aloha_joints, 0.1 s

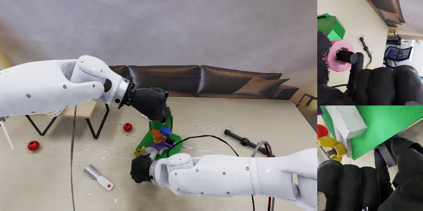R joints -33 -63 -15 -89 -86 -4 8, 401 40 16, 31 -14 -94, -46 -89 -1, 16, tips -38 -136 193, -18 -152 191, -42 -128 96, -29 -131 86, -8 -124 83. L joints -1 -50 12 -91 102 -17 41, 500 -10 286, 59 -16 -79, -25 -97 1, 43, tips -25 123 204, -15 174 190, -28 134 93, -16 135 89, 2 128 78. Camera 83 -17 686, 72 1 -69, 1 -100 -1
[-0.011, -0.876, 0.214, -1.583, 1.778, -0.300, 0.708, 0.44, -0.025, 0.123, 0.204, -0.015, 0.174, 0.190, -0.028, 0.134, 0.093, -0.016, 0.135, 0.089, 0.002, 0.128, 0.078, -0.577, -1.095, -0.257, -1.553, -1.493, -0.066, 0.131, 0.17, -0.038, -0.136, 0.193, -0.018, -0.152, 0.191, -0.042, -0.128, 0.096, -0.029, -0.131, 0.086, -0.008, -0.124, 0.083]

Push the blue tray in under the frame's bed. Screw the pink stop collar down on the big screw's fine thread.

[0.011, -0.837, 0.192, -1.691, 1.706, -0.336, 0.501, 0.00, -0.025, 0.123, 0.204, -0.015, 0.174, 0.190, -0.028, 0.134, 0.093, -0.016, 0.135, 0.089, 0.002, 0.128, 0.078, -0.577, -1.095, -0.257, -1.553, -1.493, -0.066, 0.131, 0.20, -0.037, -0.136, 0.192, -0.018, -0.152, 0.191, -0.042, -0.128, 0.096, -0.029, -0.131, 0.086, -0.008, -0.124, 0.083]
